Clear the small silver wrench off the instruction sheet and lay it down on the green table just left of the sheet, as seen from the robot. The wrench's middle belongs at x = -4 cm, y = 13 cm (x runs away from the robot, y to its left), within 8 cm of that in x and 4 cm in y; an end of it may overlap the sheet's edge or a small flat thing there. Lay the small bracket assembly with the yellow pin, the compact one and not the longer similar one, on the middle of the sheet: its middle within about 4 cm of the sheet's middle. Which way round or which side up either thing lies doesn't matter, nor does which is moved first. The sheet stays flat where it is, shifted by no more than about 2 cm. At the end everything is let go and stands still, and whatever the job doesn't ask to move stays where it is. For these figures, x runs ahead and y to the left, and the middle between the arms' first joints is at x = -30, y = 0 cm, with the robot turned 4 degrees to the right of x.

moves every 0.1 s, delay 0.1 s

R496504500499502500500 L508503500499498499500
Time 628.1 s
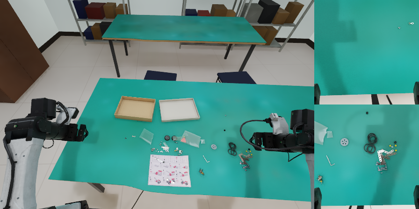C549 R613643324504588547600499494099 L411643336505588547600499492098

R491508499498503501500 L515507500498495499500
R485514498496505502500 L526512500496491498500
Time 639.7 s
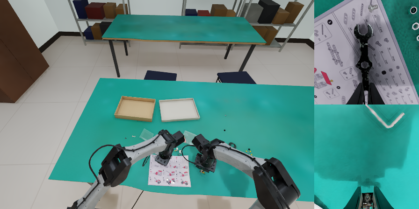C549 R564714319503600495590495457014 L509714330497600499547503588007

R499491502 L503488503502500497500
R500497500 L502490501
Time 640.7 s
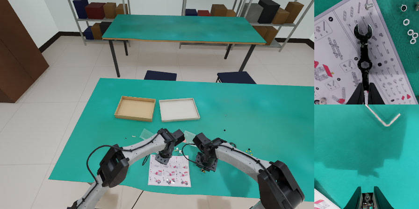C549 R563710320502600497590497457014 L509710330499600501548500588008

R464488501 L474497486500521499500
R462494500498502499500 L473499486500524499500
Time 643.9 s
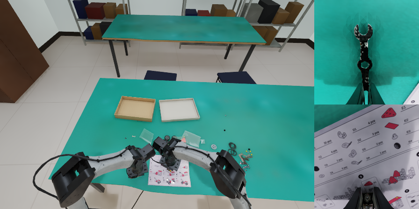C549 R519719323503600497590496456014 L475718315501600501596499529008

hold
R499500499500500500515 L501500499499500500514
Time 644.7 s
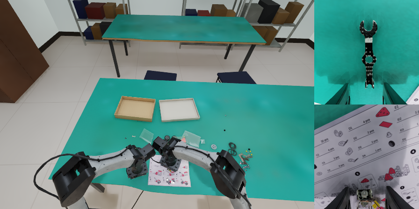C549 R520717323505600497590495456042 L475716314499600499596501529040

R513443501500500501516 L489445500502500499517
R511449501501499502509 L489460498501500500509
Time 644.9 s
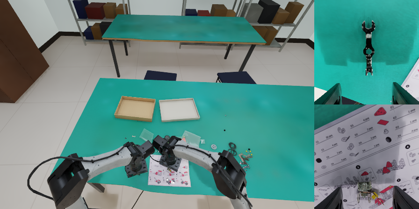C549 R520713323505600496590494456058 L474709315501600500596500529058

R509461501 L492476496
R509475499 L494488496
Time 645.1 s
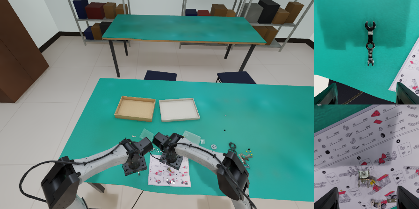C549 R520708323504600497590495456062 L473704315501600500596499529062

R507482499 L497491498
R506483500 L499491500
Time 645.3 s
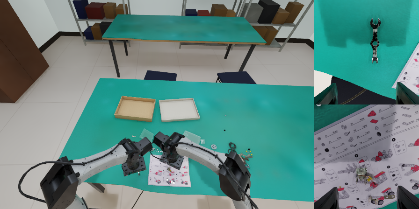C549 R521706323504600497590495456062 L472703314500600499596501529062

R505483501 L500491501
R503483501 L501491502
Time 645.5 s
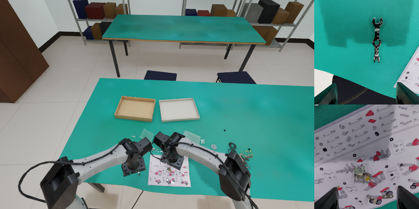C549 R522706323505600496590494457062 L472703314499600498596501529062

R501486502 L501492503
R499492501 L501494502
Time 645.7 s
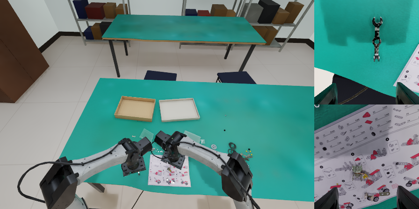C549 R523703323504600497590495457062 L472702314500600499596501529062

R499498501 L500498501
hold
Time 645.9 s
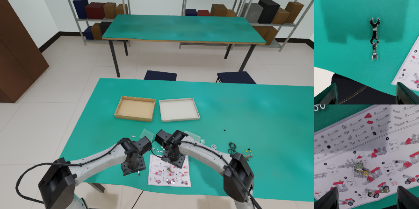C549 R522702323503600498590496457062 L472701314501600500596500529062

hold
hold
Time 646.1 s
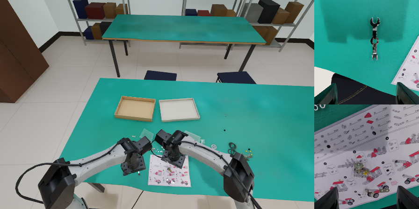C549 R522702323503600497590496457062 L472701314501600500596500529062

hold
hold
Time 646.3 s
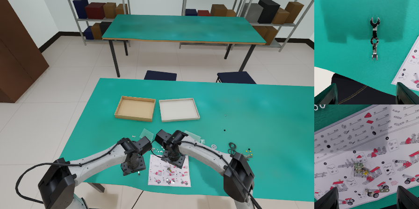C549 R522702323503600497590496457062 L472701314500600500596500529062

hold
hold
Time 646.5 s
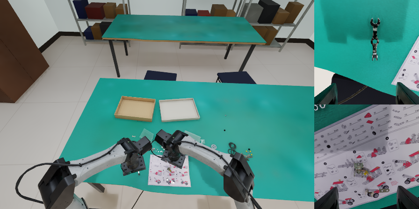C549 R522702323503600497590496457062 L472701315500600500596500529062

hold
hold
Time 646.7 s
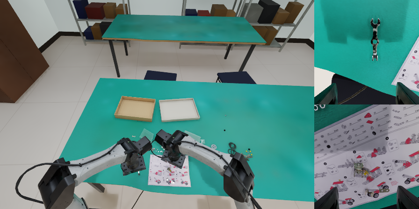C549 R522702323503600497590496457062 L472701315500600500596500529062

hold
hold
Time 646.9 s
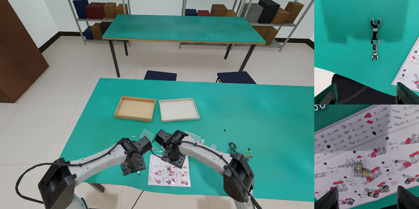C549 R522702323503600497590496457062 L472701315500600500596500529062

hold
hold
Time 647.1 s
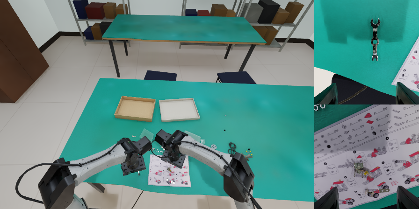C549 R522702323503600497590496457062 L472701315500600500596500529062

done
